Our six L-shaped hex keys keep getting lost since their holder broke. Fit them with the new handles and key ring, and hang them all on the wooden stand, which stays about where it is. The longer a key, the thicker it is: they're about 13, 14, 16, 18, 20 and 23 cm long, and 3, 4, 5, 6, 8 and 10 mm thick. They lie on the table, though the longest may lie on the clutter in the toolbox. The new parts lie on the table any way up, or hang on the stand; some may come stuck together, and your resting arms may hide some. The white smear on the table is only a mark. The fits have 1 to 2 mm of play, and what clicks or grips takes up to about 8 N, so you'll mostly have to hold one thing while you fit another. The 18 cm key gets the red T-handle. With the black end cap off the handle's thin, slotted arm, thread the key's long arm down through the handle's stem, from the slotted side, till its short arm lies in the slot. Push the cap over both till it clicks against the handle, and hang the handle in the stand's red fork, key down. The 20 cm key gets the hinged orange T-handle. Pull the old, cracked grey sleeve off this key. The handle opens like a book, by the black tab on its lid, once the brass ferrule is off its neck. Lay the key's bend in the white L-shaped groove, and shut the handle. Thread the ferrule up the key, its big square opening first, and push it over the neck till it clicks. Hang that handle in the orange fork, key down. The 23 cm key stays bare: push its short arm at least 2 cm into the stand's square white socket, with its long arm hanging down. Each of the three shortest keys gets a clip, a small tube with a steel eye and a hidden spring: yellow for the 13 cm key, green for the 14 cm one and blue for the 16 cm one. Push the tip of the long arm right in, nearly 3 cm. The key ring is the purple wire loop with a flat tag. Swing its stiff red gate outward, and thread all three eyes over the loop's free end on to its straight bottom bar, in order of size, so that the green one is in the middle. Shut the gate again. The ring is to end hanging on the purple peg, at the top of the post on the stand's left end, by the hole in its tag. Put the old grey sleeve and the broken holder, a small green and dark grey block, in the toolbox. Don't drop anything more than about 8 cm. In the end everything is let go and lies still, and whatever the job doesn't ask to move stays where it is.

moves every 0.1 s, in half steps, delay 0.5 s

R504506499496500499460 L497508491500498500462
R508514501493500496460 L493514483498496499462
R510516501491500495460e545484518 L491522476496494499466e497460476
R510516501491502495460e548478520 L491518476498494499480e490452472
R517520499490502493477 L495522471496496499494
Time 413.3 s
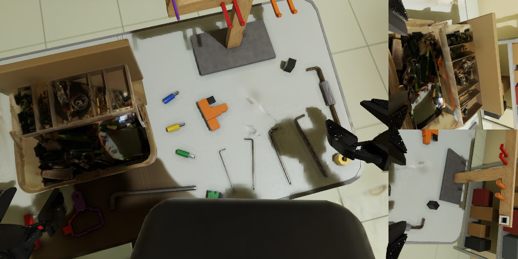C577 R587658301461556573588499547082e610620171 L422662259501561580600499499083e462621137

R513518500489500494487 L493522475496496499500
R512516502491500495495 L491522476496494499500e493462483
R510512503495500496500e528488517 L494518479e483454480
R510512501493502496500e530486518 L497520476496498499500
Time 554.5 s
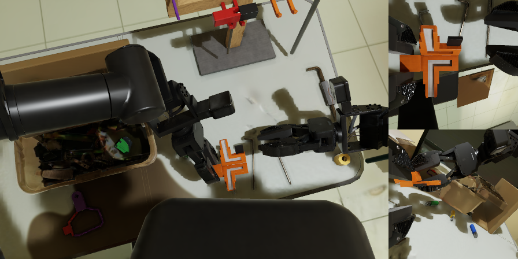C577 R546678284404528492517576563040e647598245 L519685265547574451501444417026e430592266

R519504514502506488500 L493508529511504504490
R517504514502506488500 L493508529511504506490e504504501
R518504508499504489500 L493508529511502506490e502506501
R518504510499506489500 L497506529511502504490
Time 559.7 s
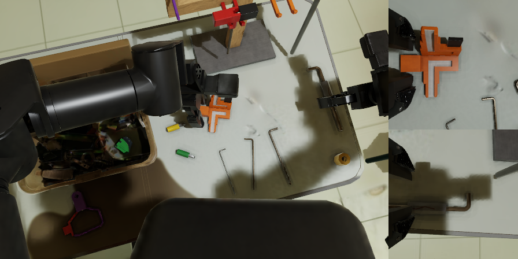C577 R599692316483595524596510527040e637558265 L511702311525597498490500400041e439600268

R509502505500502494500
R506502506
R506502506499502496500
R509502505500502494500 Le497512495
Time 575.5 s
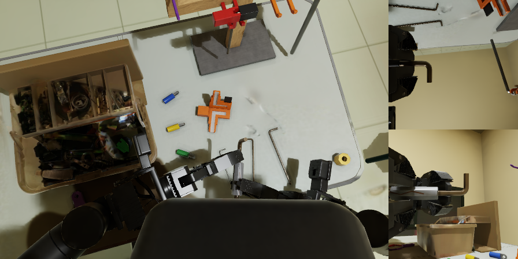C577 R528664258409476533477597507021e643614233 L531664274589518542523403495009e412633192

hold
L503500511
L503500524
L502498521
L502498521
L502498528
L502498534
L501496536
L499496531
L498496533
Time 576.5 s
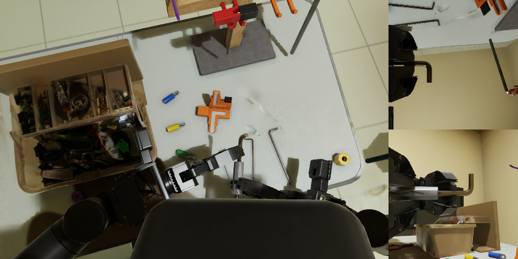C577 R528664259409476533477597507021e643614233 L532664277589518542523403495009e413634194

L499498537
L497498541
L498498539
L495498541
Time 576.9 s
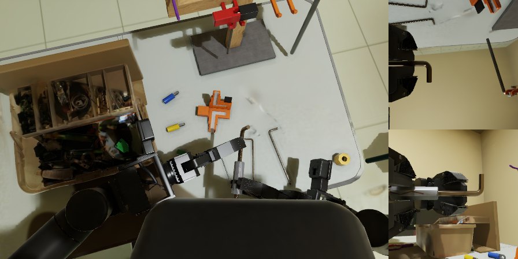C577 R528664259409476533477597507021e643614233 L533664281589518541522403495009e415636198

L496498532
L496498532e513510511
L497498537e517512514
L495496542
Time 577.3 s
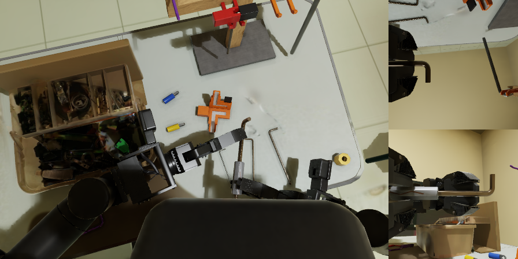C577 R528664259409476533477597507021e643614233 L533663287589518541522403495009e417637202

L492496544
L492496546
L493496536
L495496536
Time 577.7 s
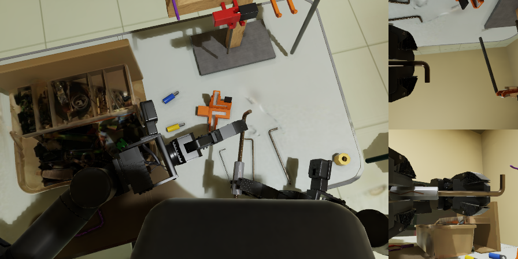C577 R528664259409476533477597507021e643614233 L534663291590518541522403495009e419639205

L495498536
L495496541
L495496536
L495496534
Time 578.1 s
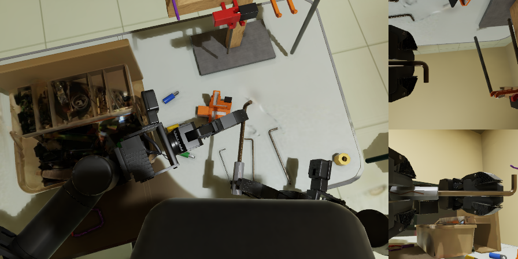C577 R528664258409476533477597507021e643614233 L535663297589518541522403495009e422640209

L496496532
L495496528
L494496525
L495498522
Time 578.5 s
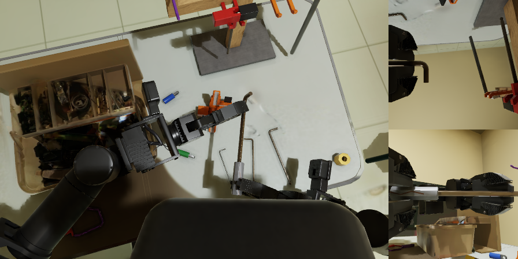C577 R528664258409476533477597507021e643614233 L535663302589518541522403495009e423641213

R501500504 L498496518
R501500504 L499496516
L500496515
L500496515
